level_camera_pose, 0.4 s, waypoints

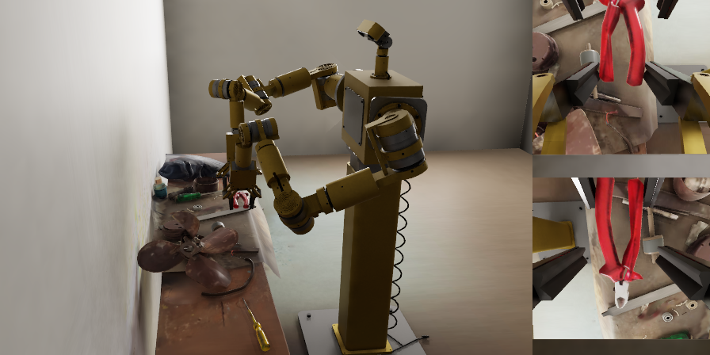R -94 730 1811, 2 99 -10, -99 1 -10, 87. L -85 741 1744, -6 84 54, 99 0 10, 56. Camera 886, 0 34 94, 100 0 0
R477682703502599490401501490087 L479685686494584554599500510056

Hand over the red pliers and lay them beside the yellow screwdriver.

R473675706501599490400500496053 L480683666493584554599501512015
